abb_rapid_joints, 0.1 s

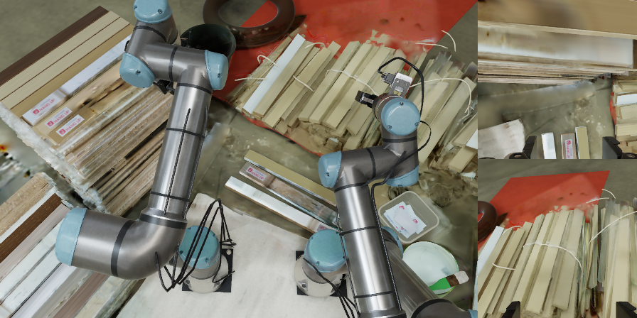R joints -78 -41 -123 -62 75 -152, 344 -317 446, 70 -12 -70, -32 -94 -15, 88. L joints 78 -113 87 -76 -90 114, 362 238 496, 20 -5 -98, 79 -58 19, 64. Camera -472 22 1418, 54 4 -84, 4 -100 -2
T_ROB_R: MoveAbsJ [-78.3,-41.4,-122.9,-62.0,74.9,-152.2], vmax, fine, tool0;
T_ROB_R: g_MoveTo 87.6;
T_ROB_L: MoveAbsJ [78.1,-112.7,87.2,-76.3,-90.4,114.1], vmax, fine, tool0;
T_ROB_L: g_MoveTo 63.9;

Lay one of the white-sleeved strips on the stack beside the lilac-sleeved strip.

T_ROB_L: MoveAbsJ [73.3,-117.4,92.4,-78.4,-90.4,121.5], vmax, fine, tool0;
T_ROB_L: g_MoveTo 64.4;
